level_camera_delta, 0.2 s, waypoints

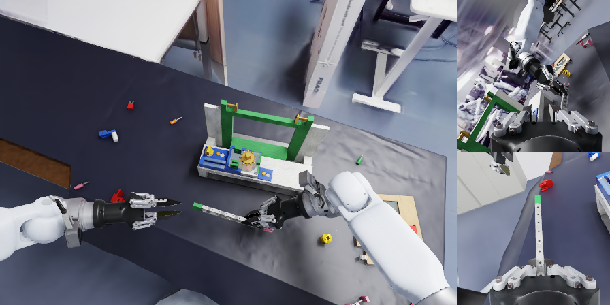R 45 814 185, -82 56 -9, 16 37 91, 12. L -132 706 192, 97 18 13, -5 76 -65, 28. Camera 898, 0 90 44, 100 0 0

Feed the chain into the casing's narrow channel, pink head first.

R495484518485511510488 L501504491525513495499
